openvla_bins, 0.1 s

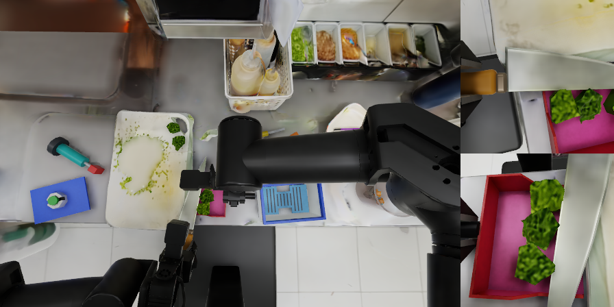R 11 123 664, 1 39 92, 3 -92 39, 18. L -129 265 650, 2 -7 100, 99 17 -1, 29. Camera 707, 1 -14 -99

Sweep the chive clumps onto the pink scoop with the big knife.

128 128 128 128 128 128 0 129 128 128 128 128 128 46
